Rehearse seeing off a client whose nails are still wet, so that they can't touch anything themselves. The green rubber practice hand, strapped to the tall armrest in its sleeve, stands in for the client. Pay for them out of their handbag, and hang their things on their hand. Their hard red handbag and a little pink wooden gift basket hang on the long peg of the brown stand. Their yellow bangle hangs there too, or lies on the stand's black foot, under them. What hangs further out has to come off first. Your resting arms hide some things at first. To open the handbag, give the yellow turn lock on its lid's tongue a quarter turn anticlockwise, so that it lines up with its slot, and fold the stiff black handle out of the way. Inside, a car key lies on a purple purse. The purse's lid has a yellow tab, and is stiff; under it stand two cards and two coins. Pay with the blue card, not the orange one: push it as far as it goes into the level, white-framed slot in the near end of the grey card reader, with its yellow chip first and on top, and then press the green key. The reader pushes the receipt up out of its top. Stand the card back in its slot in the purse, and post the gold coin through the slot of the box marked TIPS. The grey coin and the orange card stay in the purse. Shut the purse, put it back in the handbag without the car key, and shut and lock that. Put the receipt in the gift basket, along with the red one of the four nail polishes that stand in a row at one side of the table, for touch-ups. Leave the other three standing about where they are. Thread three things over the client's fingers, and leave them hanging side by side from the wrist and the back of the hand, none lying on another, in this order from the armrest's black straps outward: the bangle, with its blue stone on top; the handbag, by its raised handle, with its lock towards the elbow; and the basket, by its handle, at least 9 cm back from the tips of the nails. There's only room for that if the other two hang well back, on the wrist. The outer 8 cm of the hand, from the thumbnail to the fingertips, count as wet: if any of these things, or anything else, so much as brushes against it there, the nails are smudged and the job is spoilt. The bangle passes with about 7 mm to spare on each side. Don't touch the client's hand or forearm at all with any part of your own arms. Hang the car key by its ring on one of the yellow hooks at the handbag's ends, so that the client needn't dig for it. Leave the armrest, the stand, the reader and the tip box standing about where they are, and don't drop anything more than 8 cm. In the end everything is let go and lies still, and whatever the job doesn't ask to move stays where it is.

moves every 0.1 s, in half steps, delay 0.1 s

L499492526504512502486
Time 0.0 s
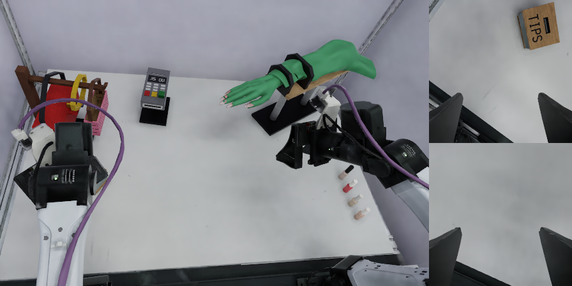C553 R580652359455566560587517546088 L454667332454577544565496576088

L499484552506522504486
L496476580510536507477
L495464602514544509486
L493454594518538509490
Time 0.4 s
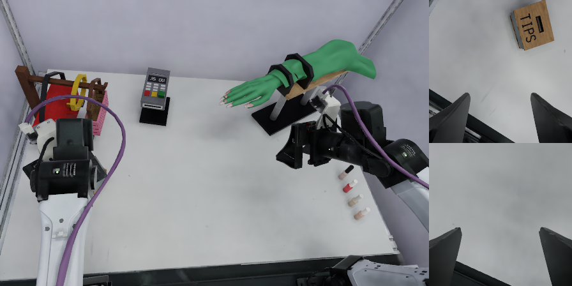C553 R580652359455567560587517546088 L455669337459579546572497570066

L493440602523542511487
L493434606525544511488
L493440596523540511491
L493444600523542511487
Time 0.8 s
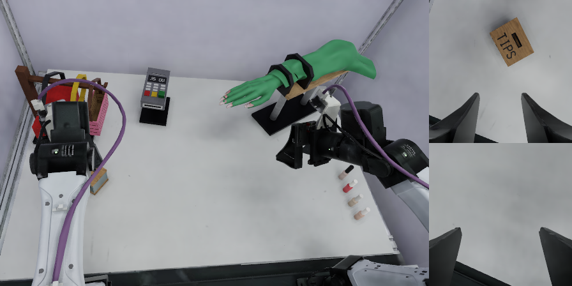C553 R580652359455567560587517546088 L455666348467577555583496555049

L495442602523544511488
L493442592523540511491
L493438600523542511491
L495438602523544513491
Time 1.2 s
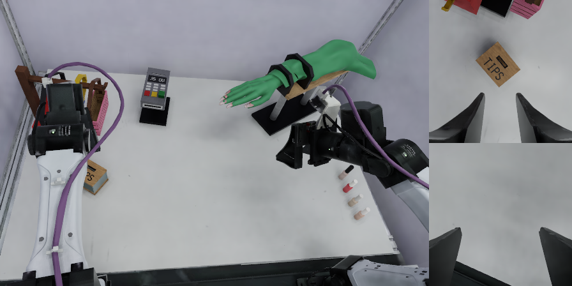C553 R580652359455567560587517546088 L455664359476574563592496540036

L495438592523540511493
L495440592523540511500
L496444582523538511500
L494442582523538511500
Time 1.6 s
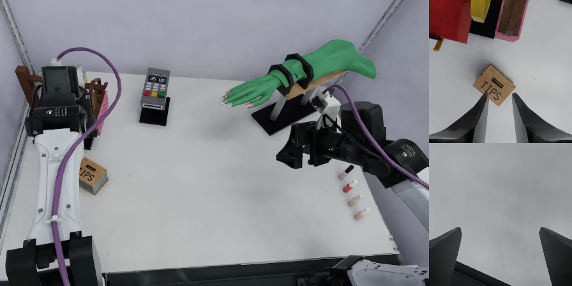C553 R580652359455567560587517546088 L454661371487571569598497521029

L495446570520532509500
L497454562518526507500
L497460554518520507500
L496464548516516507500
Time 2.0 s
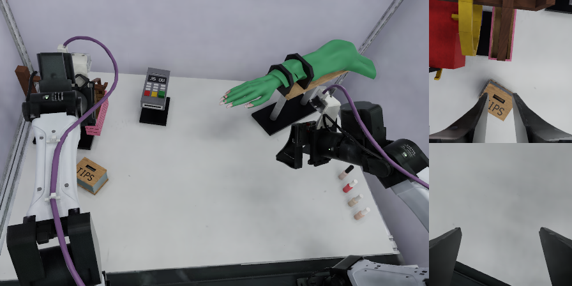C553 R580652359455567560587517546088 L455660378495569572600498509029

L496464544516514505500
L494462544516512505500
L494460544518510505500
L494462542518510505500
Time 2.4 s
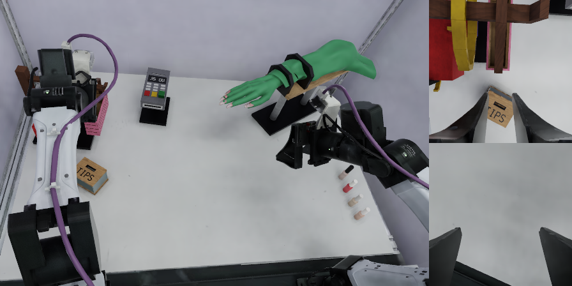C553 R580652359455567560587517546088 L455660381497569572600498506029

L494462542516510505500
L496462536516508505500
L494460532516506505500
L495462524516506505500
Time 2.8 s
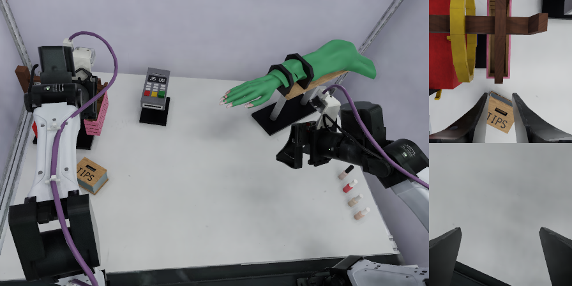C553 R580652359455567560587517546088 L454661383498568573600498504029

L495462522516506505500
L497462522514506505500
L497462520514504503500
L497466518512504503500
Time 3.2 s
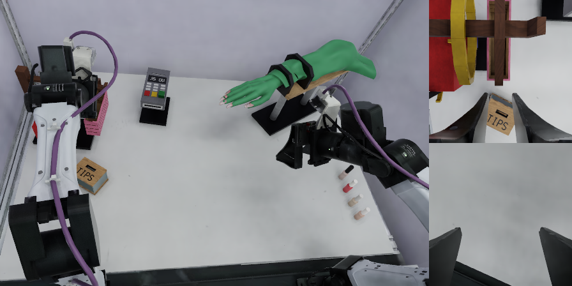C553 R580652359455567560587517546088 L454659384499567575600499502029

L497474514510502504500
L496488508
L496498502
hold
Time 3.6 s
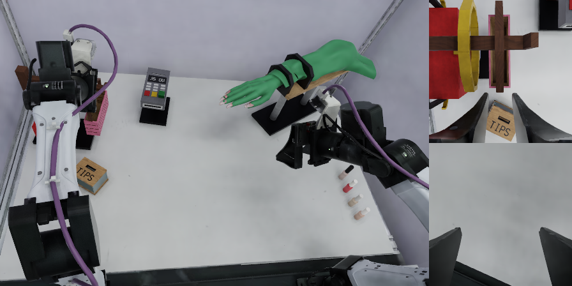C553 R580652359455567560587517546088 L454656386499563578600501501029

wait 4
L500510510
L501516518
L499520524
L501518520
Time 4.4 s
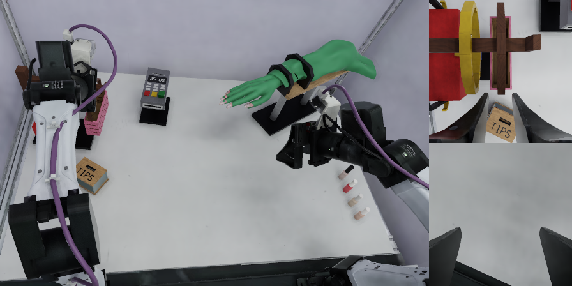C553 R580652359455567560587517546088 L454657387499563578600501501029

L503512518
L503506518
L503508520
L503512520
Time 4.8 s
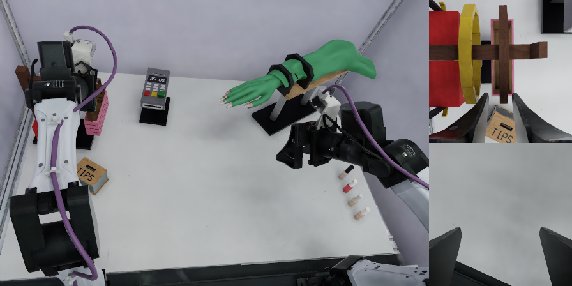C553 R580652359455567560587517546088 L453659390499563577600501501029

L503514520
L505510518
L505504514
L506500510
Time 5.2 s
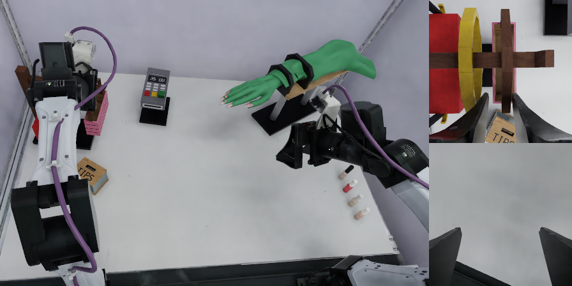C553 R580652359455567560587517546088 L453662392499564577600500501029

L506498506
L506498506
L506498506
L506500504
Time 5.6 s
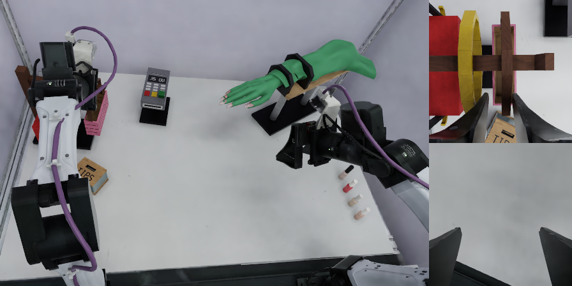C553 R580652359455567560587517546088 L453662392499563578600501500029

hold
hold
hold
hold
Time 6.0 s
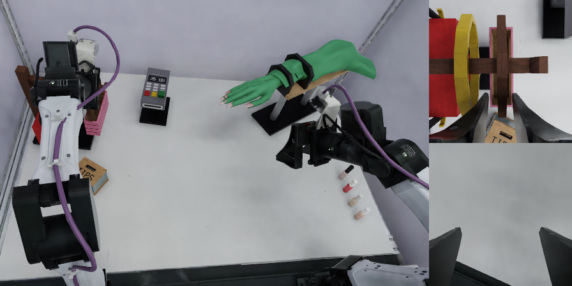C553 R580652359455567560587517546088 L454661393499563578600501501029

hold
hold
hold
L500502498500500500471
L500502498500500500471
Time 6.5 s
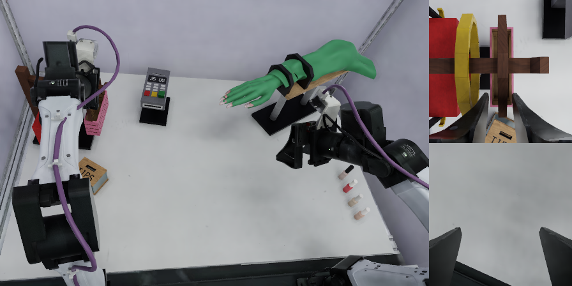C553 R580652359455567560587517546088 L454661393498563578600501502018

L500504498500500500483
L500504498500500500491
L500504498500500500491
L500504498500500500491
L500478498
L500452498
L504430498
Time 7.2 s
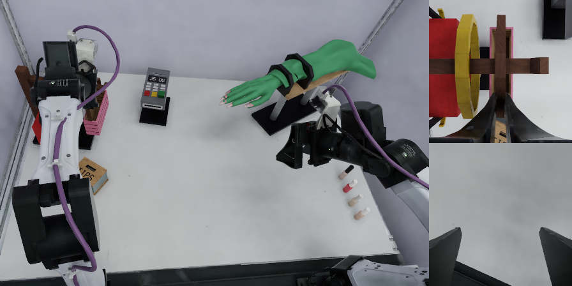C553 R580652359455567560587517546088 L454661393498563578600501502010

L506410498
L526434493
L547470486494502498491
L563502483490502496491
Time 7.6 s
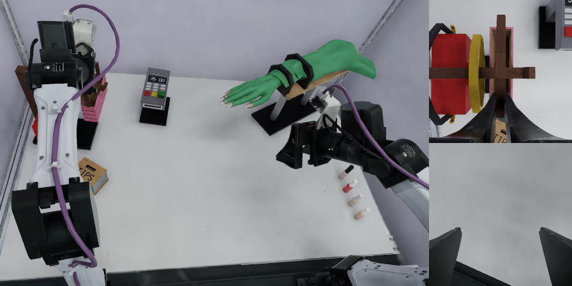C553 R580652359455567560587517546088 L455649395497560580600502502010

L567504481490502496491
L563498481494500496491
L559494479
L554492465496494498491
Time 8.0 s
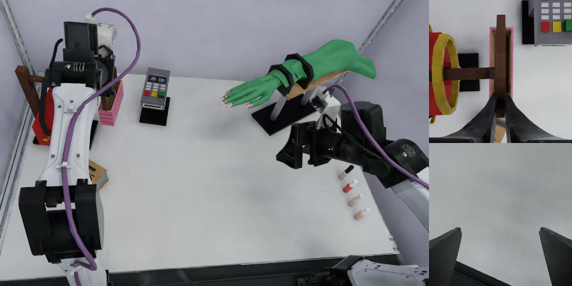C553 R580652359455567560587517546088 L467651395501563578600500498010

L552490449496492500491
L532488422496488502491
L515484401498486504491
L501486396498484504491
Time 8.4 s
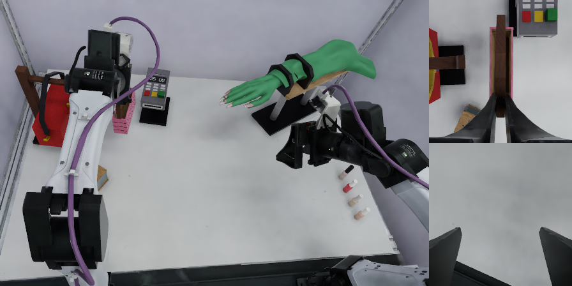C553 R580652359455567560587517546088 L474652388500565576600500500010

L487492395498482504491
L481500399498482504491
L477512397498480504491
L461516402498480502491
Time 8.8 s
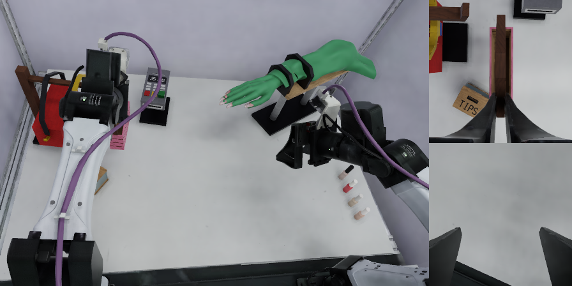C553 R580652359455567560587517546088 L473652373493565576600502507010

L447512408500478502491
L438510415502480502491
L449508440500484502491
L449512444500486502491
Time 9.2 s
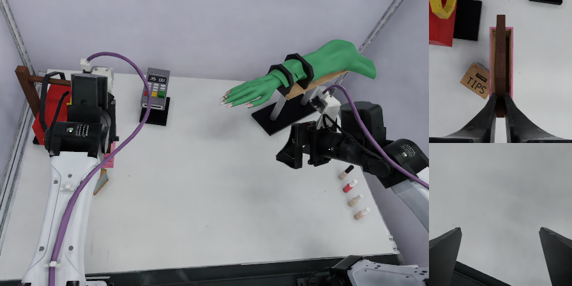C553 R580652359455567560587517546088 L467654362487564576599502516010

L447512449502488502491
L433522437502486502491
L448510453502492504491
L452504462506496504491
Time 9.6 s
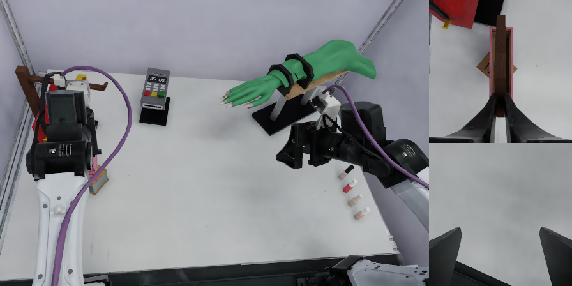C553 R580652359455567560587517546088 L457657354478565573596502527010

L448508470506496506491
L436522463506494504491
L448514470504496504491
L455516476506498504491
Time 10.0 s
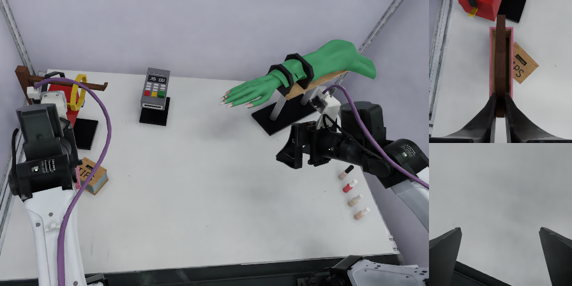C553 R580652359455567560587517546088 L447661348472564572594502535010

L455520480506500504491
L445536473504496502491
L455524478
L467528480502502502491
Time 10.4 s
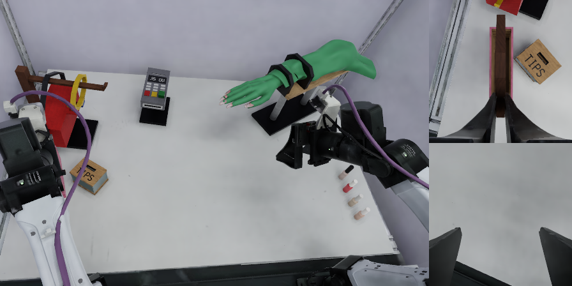C553 R580652359455567560587517546088 L437667343466564569590501543010

L477530483504506502491
L479540477502506500491
L479536475500502498491
L489514489504506502491
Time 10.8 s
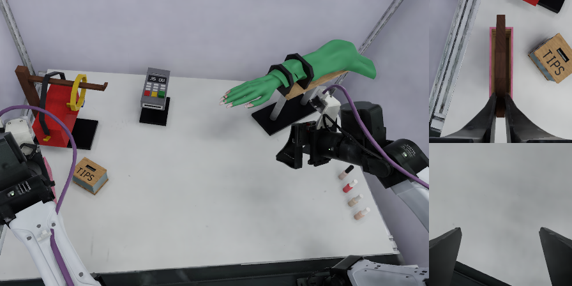C553 R580652359455567560587517546088 L433673339466565568590500544010

L496510498506508504491
L500516500504508504491
L502518498504508502491
L502516498502506502491
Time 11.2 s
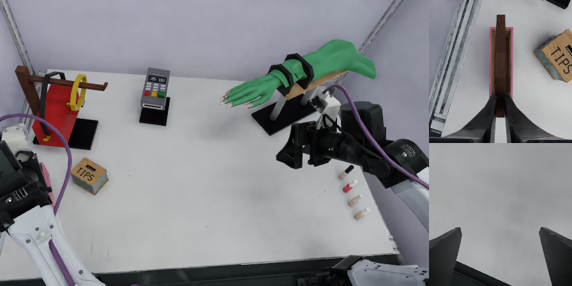C553 R580652359455567560587517546088 L432677338467565568590500544010

L500510500504506502491
L500510500504506504491
L500512500504506504491
L500510500502506502491
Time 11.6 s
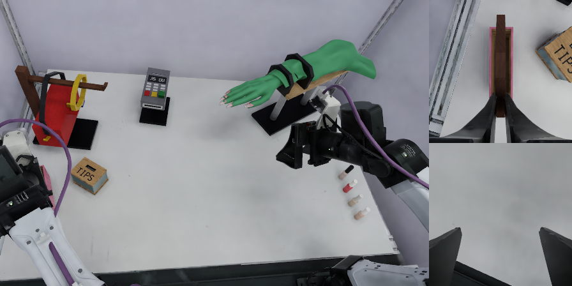C553 R580652359455567560587517546088 L432679338467565568590500544010

L502504500504506502491
L502496502504506502491
L502498500502506502491
L504496500502506502491
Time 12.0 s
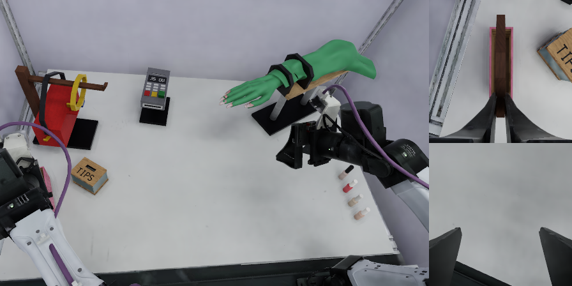C553 R580652359455567560587517546088 L432681338467565569590500544010

L504496500502506502491
L504498500
hold
hold
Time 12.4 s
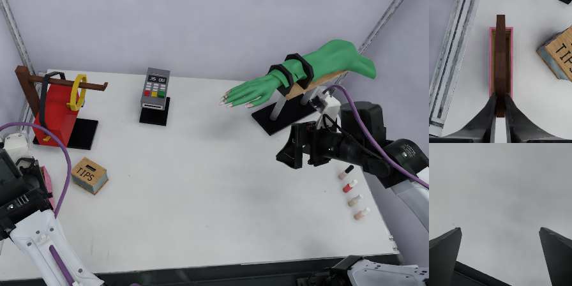C553 R580652359455567560587517546088 L432680338468564570591500542010

hold
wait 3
L500506500
L498512500
L500518500500498502491
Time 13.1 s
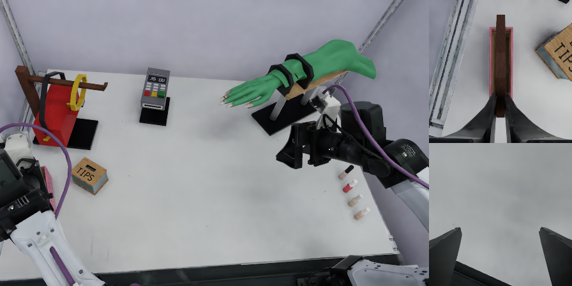C553 R580652359455567560587517546088 L432681338468564570591500541010

L498518500
L498518500
L496510502
L496506502
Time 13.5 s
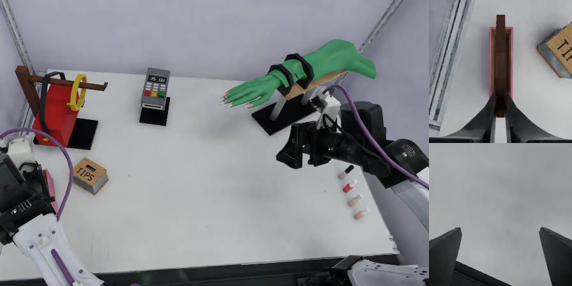C553 R580652359455567560587517546088 L432684337468563570591500541010

L498504500
L498504500
L498504498
L498504498
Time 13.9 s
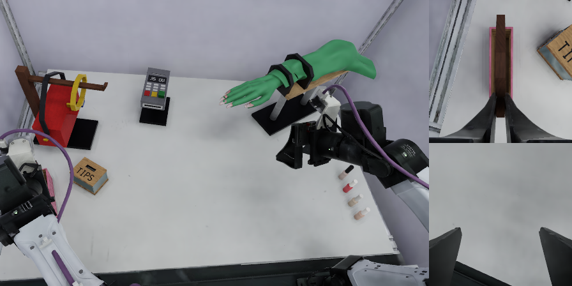C553 R580652359455567560587517546088 L432684338468563571591501541010

hold
L498504498
L498504498
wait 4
L502502500498498500531
L502502500498500500531
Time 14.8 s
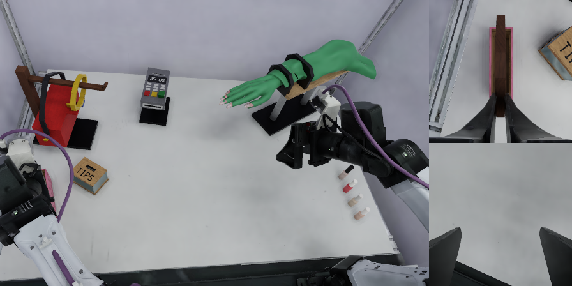C553 R580652359455567560587517546088 L432684337467563570591501542012

L502502500498500500527
hold
L504502500
hold
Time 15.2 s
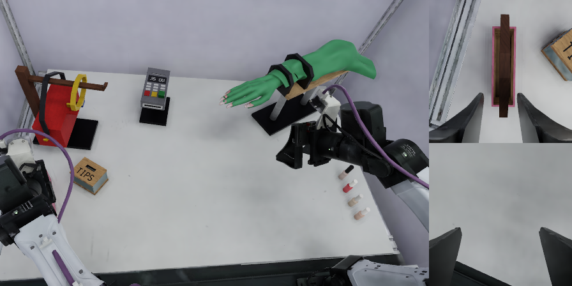C553 R580652359455567560587517546088 L431684337466563570590502543040

hold
L511486481
L518470465
L527446473504504500500
L532422492508510500500
L530408541514520501495
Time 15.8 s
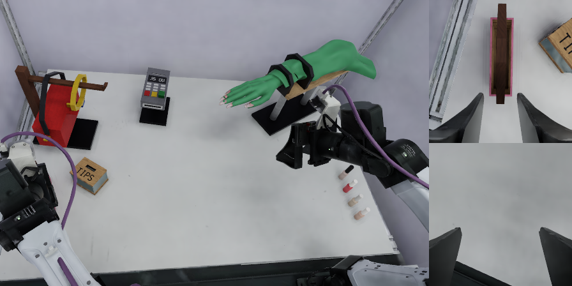C553 R580652359455567560587517546088 L434681334466563570590502543040

L532402577520528503495
L533422597522532503493
L527440599524530501500
L517444595528526503500
